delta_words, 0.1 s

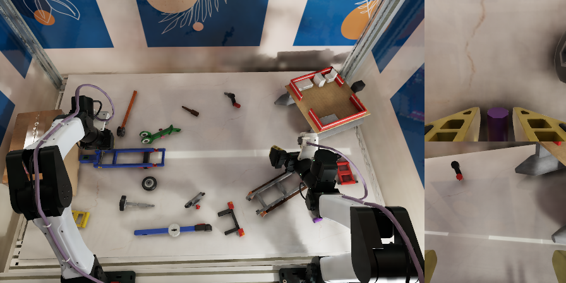R 247 821 425, -26 41 88, 96 20 19, 93. L -372 892 473, 0 97 26, 100 0 1, 25. Camera 905, 0 88 48, 100 0 0

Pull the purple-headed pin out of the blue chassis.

R right 0 L right 1 up 38 near 11 tipnear 6 open 1
